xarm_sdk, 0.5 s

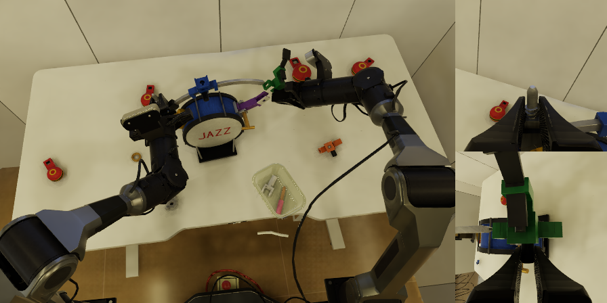R 456 -172 181, 35 73 -59, 14 -66 -74, 13. L 436 115 227, 98 12 -16, 16 -95 28, 14. Camera -7 -15 868, 43 -3 -90, -7 -100 -1
right.set_servo_cartesian([456.0, -171.5, 181.0, -128.5, -19.3, -10.7])
right.set_gripper_position(107)
left.set_servo_cartesian([436.0, 114.8, 226.9, 119.4, -71.3, 69.0])
left.set_gripper_position(121)

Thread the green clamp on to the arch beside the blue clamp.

right.set_servo_cartesian([459.6, -172.5, 184.1, -131.2, -19.6, -10.4])
right.set_gripper_position(0)
left.set_servo_cartesian([436.1, 114.9, 226.9, 119.5, -71.3, 68.9])
left.set_gripper_position(0)
